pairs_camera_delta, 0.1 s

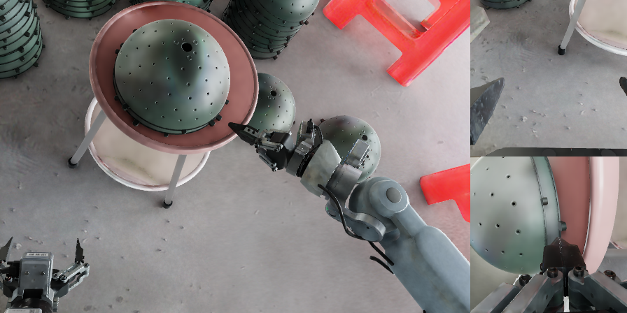R -4 -57 808, -85 -47 25, -4 53 85, 0. L -325 141 746, -21 -56 80, 95 8 31, 101. Camera 1028, 33 -34 -88

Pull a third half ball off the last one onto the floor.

R: position x=-1 y=-2 z=+0 rotation rx=+0.3 ry=-0.4 rz=-0.7
